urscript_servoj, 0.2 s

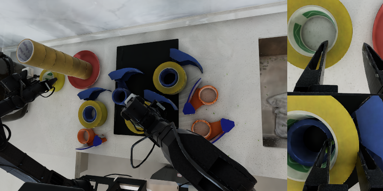R joints 50 116 -64 -6 -16 -3, 306 0 78, 35 34 -87, 70 -72 0, 31. L joints 28 116 -74 -5 -17 8, 467 516 80, 57 8 -81, 15 -99 1, 47. Camera 277 -211 719, 12 34 -93, -3 -94 -34
servoj([0.8681, 2.0198, -1.1100, -0.1040, -0.2762, -0.0536]) # right
rq_move(177) # right
servoj([0.4812, 2.0303, -1.2989, -0.0926, -0.2907, 0.1465]) # left
rq_move(137) # left

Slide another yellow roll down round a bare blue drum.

servoj([0.8671, 2.0277, -1.1071, -0.1038, -0.2761, -0.0624]) # right
rq_move(255) # right
rq_move(135) # left
